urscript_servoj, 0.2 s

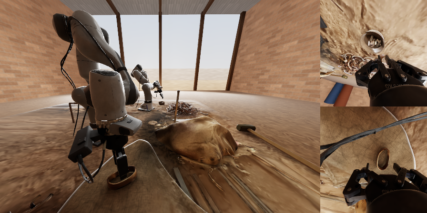R joints 16 2 -45 -146 2 147 -84, 396 -603 108, -1 0 -100, -82 58 1, 87. L joints 4 -43 91 -150 26 137 67, 99 776 119, 43 -14 -89, -4 98 -17, 24. Camera 628 -797 426, -33 90 -27, 94 35 0
servoj([0.2878, 0.0302, -0.7899, -2.5530, 0.0272, 2.5712, -1.4599]) # right
rq_move(1) # right
servoj([0.0702, -0.7435, 1.5924, -2.6141, 0.4557, 2.3875, 1.1686]) # left
rq_move(186) # left

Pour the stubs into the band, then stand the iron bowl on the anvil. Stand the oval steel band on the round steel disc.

servoj([0.2882, 0.0303, -0.7897, -2.5530, 0.0295, 2.5723, -1.4602]) # right
servoj([0.0698, -0.7435, 1.5935, -2.6140, 0.4570, 2.3880, 1.1696]) # left
